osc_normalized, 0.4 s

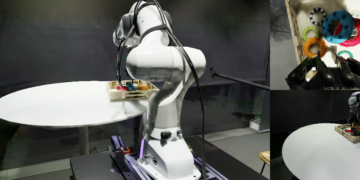R 700 -198 61, -19 1 -98, 36 93 -6, 40. Camera -641 381 359, 89 -38 -23, -39 -92 0

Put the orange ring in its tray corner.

[-0.043, 0.000, -0.185, -0.022, -0.016, -0.016, 0.09]
